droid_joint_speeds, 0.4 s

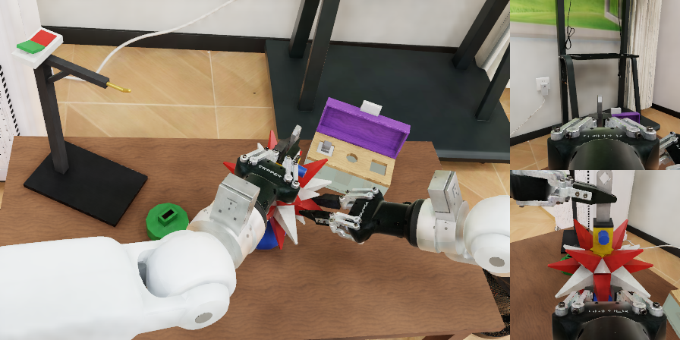R joints 2 26 -76 112 64 -2 2, 459 -68 414, 51 69 -52, 81 -59 1, 26. L joints 10 -38 65 -121 -60 -7 -40, 498 -25 534, 81 -57 -17, -57 -82 1, 7. Camera 3 199 1130, 58 -21 -79, -13 -98 16

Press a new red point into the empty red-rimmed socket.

[0.00, 0.02, 0.01, -0.02, 0.01, 0.00, 0.00, 0.80, 0.00, 0.00, 0.00, 0.00, 0.00, 0.00, 0.00, 1.00]
